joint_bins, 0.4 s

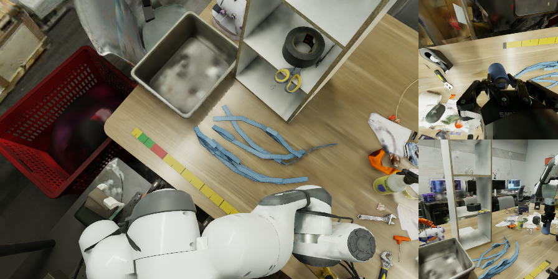R joints -17 16 -27 -126 14 139 -47, 404 -377 238, 0 0 -100, 10 99 0, 47. Camera 224 -94 1320, 19 15 -97, 64 -77 1

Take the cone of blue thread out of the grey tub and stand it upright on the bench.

108 176 149 141 157 160 105 21
